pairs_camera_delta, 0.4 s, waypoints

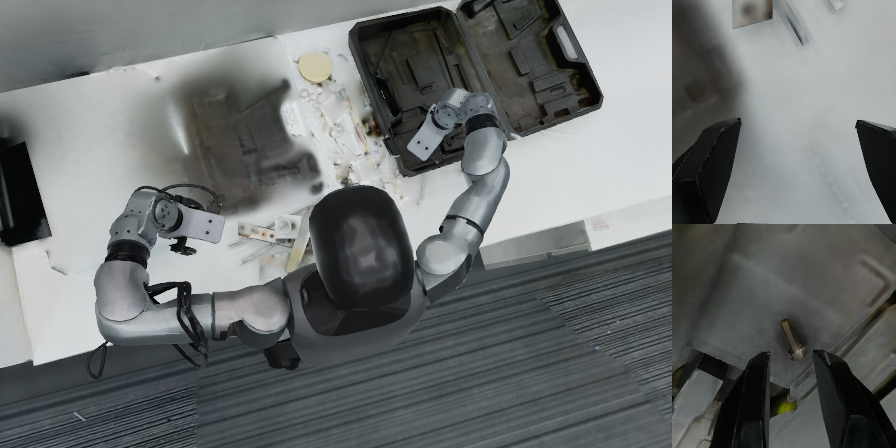R 202 -196 1079, -14 17 97, -78 -62 -1, 22. L -266 17 930, 18 25 95, -21 96 -21, 66. Camera 1023, 14 -17 -97

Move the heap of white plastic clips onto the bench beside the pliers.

R: position x=+7 y=-1 z=-13 rotation rx=+0.0 ry=+1.2 rz=+0.5 grip=+1 | L: position x=+0 y=+0 z=+0 grip=-1
